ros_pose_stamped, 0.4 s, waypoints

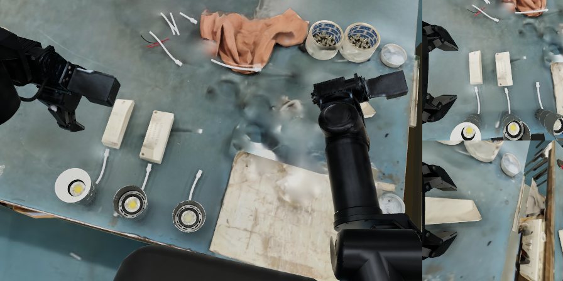R 626 -261 15, 32 -41 -85, -92 -35 -18, 77. L 419 328 154, 12 -14 -98, -99 9 -13, 84. Camera 129 14 847, 37 6 -93, 22 -98 2
right_pose: {position: {x: 0.6256, y: -0.2613, z: 0.0150}, orientation: {x: 0.778, y: -0.567, z: 0.261, w: 0.072}}
right_gripper: {position: 0.0773}
left_pose: {position: {x: 0.4194, y: 0.3276, z: 0.1536}, orientation: {x: 0.668, y: -0.738, z: 0.091, w: 0.004}}
left_gripper: {position: 0.0840}

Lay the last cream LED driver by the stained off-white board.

right_pose: {position: {x: 0.6279, y: -0.2605, z: 0.0158}, orientation: {x: 0.777, y: -0.567, z: 0.263, w: 0.069}}
right_gripper: {position: 0.0057}
left_pose: {position: {x: 0.4193, y: 0.3275, z: 0.1536}, orientation: {x: 0.668, y: -0.738, z: 0.091, w: 0.003}}
left_gripper: {position: 0.0844}
